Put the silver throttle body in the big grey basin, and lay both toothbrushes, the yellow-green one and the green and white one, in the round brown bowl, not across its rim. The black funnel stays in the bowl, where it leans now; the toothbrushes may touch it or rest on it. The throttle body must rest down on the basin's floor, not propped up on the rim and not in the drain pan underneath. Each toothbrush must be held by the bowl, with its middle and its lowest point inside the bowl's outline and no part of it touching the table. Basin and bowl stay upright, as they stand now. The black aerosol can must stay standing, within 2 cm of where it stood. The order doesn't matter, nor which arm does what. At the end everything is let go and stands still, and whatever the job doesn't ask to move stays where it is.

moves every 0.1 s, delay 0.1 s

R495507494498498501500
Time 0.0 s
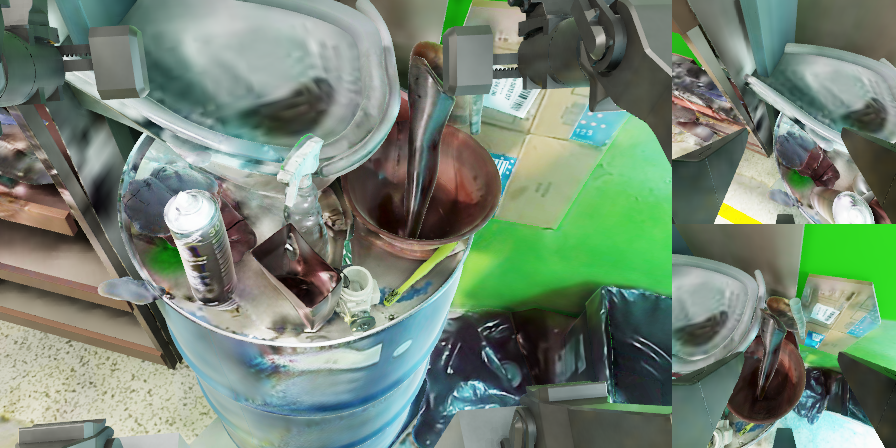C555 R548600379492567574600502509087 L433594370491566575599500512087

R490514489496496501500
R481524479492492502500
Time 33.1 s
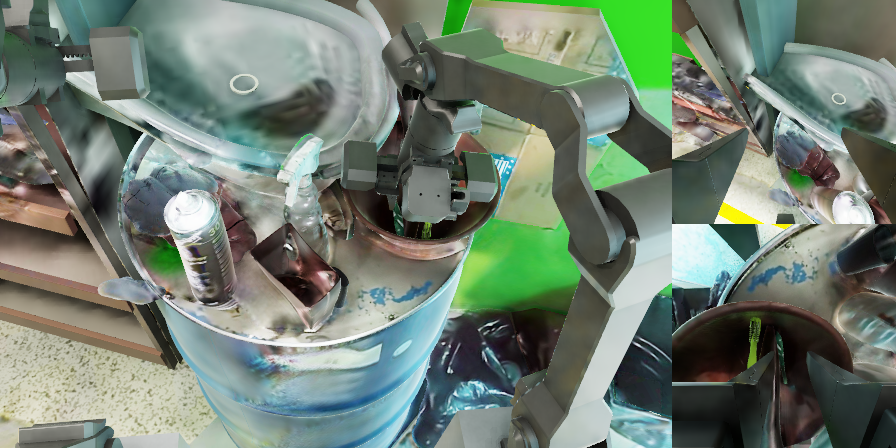C555 R525649368489599504401489505032 L433594370491566575599500512087

R513462471507510499514
R513468473507510500517
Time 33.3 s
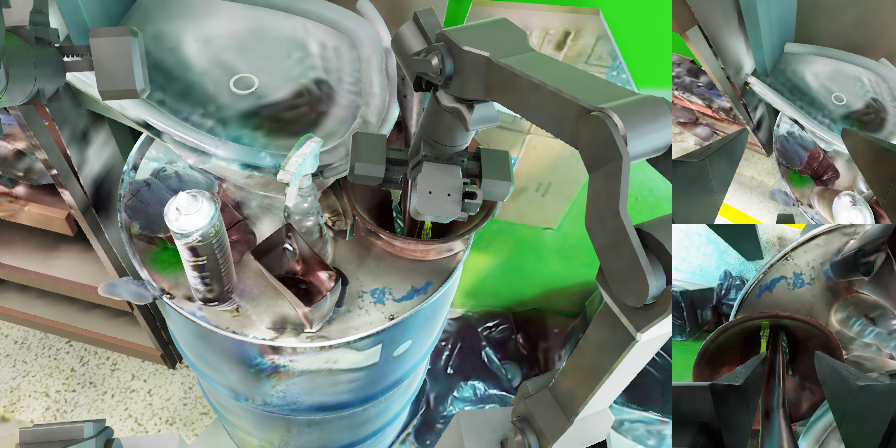C555 R527641364490599509401490510048 L433594370491566575599500512087

R511474478506508500508
R506487488503504500505
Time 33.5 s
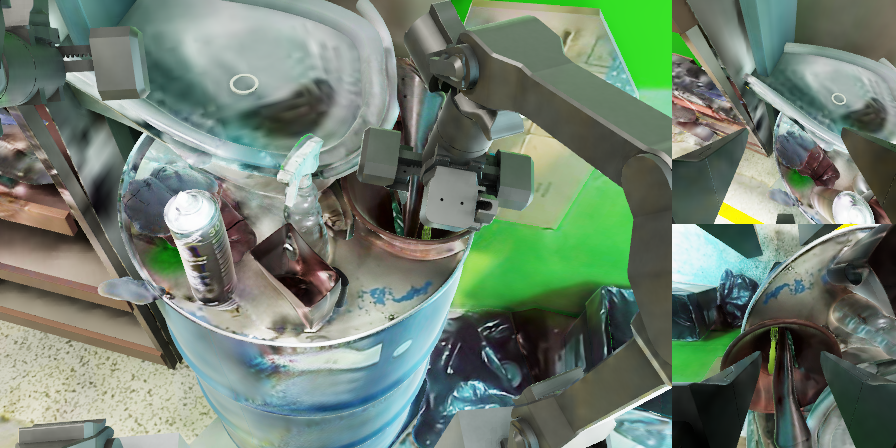C555 R530635359491599514402489516058 L433594370491566575599500512087

R502496496
hold
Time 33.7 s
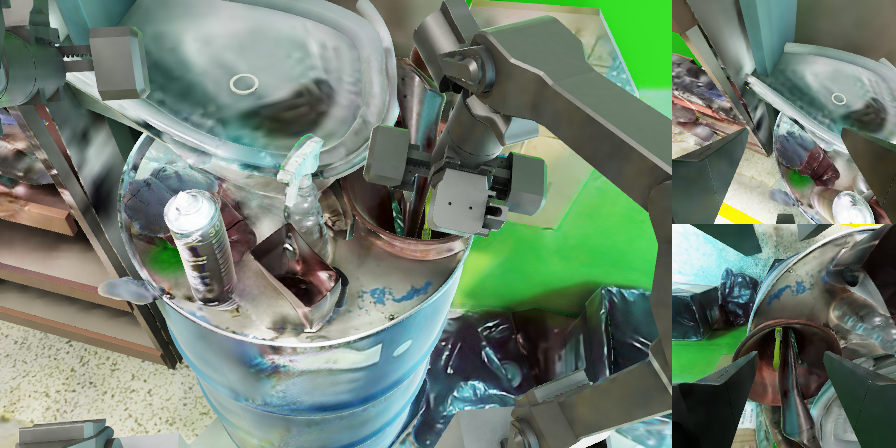C555 R531632357492598516402489518060 L433594370491566575599500512087

hold
hold
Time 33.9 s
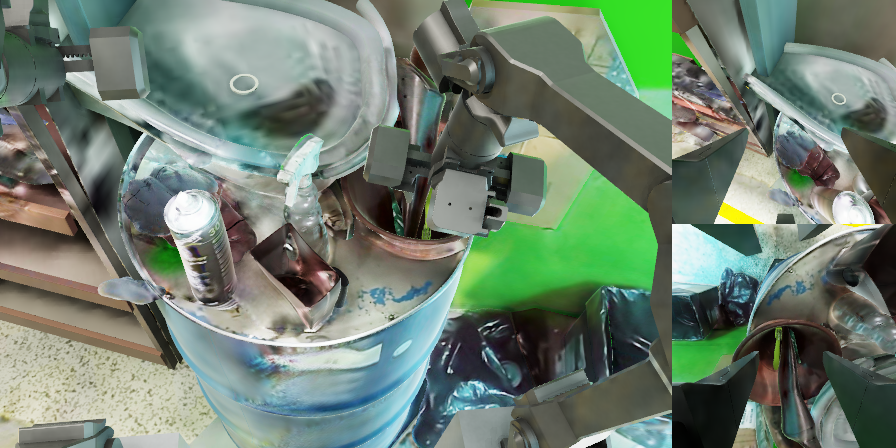C555 R531632357492598517402489518059 L433594370491566575599500512087

hold
hold
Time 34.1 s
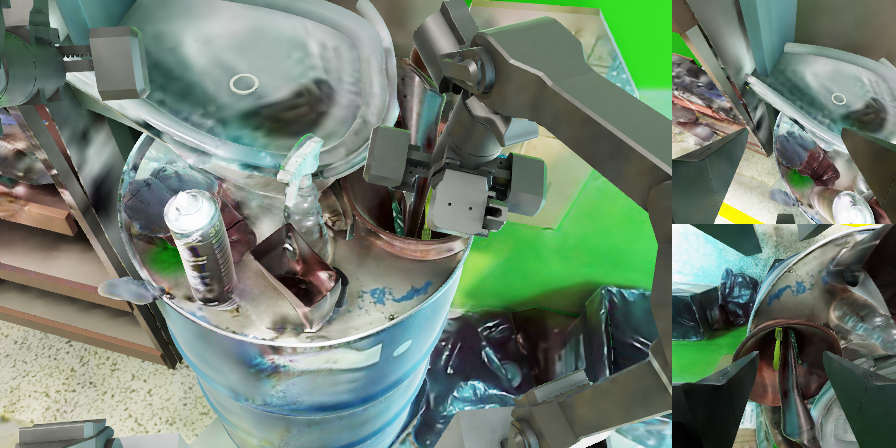C555 R531632357492598516402489518059 L433594370491566575599500512087

hold
hold
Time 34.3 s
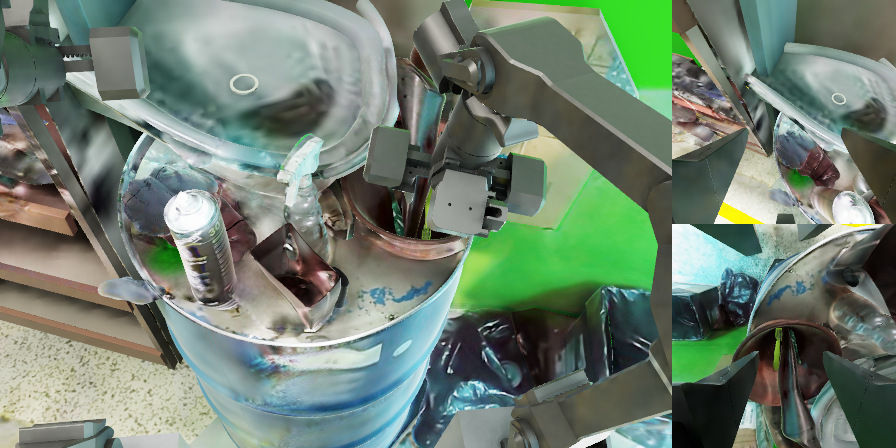C555 R531632357492598516402489518059 L433594370491566575599500512087

hold
hold
